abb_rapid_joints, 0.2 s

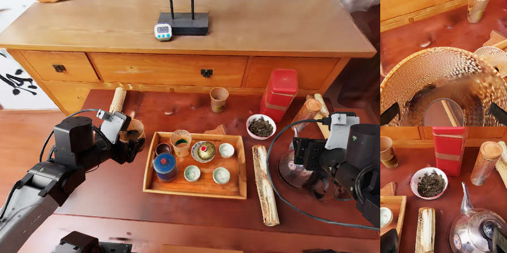R joints 11 50 57 -43 9 7, 280 -282 251, 81 0 -59, 0 -100 0, 79. L joints -11 57 44 -22 12 9, 311 213 192, 75 -36 -56, -44 -90 -1, 74. Camera 13 -1 698, 56 6 -83, 6 -100 -3
T_ROB_R: MoveAbsJ [11.1,50.3,57.0,-43.2,9.1,6.7], vmax, fine, tool0;
T_ROB_R: g_MoveTo 79.0;
T_ROB_L: MoveAbsJ [-11.2,56.9,44.1,-21.8,11.9,8.7], vmax, fine, tool0;
T_ROB_L: g_MoveTo 74.2;

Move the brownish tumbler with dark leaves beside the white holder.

T_ROB_R: g_MoveTo 80.1;
T_ROB_L: MoveAbsJ [-3.8,51.8,39.5,-23.8,16.9,12.2], vmax, fine, tool0;
T_ROB_L: g_MoveTo 69.8;
